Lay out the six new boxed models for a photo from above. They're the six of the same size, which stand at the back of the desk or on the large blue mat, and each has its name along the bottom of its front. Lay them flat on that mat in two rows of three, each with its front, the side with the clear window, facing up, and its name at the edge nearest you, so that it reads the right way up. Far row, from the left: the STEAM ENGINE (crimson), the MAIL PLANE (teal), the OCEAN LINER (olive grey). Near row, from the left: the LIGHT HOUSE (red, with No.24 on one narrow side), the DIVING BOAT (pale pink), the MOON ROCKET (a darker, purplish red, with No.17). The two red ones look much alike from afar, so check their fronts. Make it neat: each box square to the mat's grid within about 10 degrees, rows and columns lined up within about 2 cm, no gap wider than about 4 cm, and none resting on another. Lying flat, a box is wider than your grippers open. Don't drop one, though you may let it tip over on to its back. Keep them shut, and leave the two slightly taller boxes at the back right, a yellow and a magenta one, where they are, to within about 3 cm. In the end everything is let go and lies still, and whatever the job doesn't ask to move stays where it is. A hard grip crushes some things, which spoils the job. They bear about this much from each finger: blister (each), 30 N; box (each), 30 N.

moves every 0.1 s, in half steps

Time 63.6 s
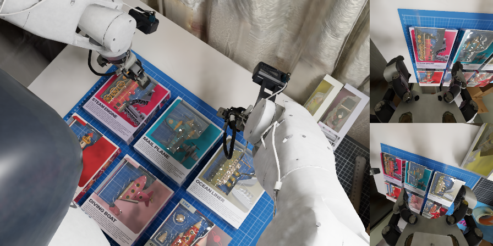C571 R532727328490592539590525464120e533612249 L465741366506600507580500440105e398631353

hold
hold
hold
hold
hold
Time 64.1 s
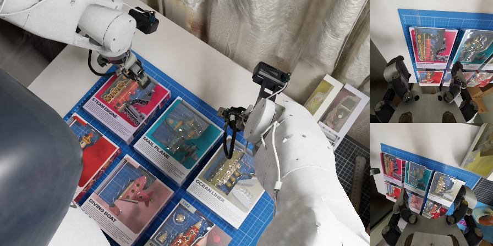C571 R532727328490592539590525464120e533612249 L465741366506600507580500440105e398631353

hold
hold
hold
hold
hold
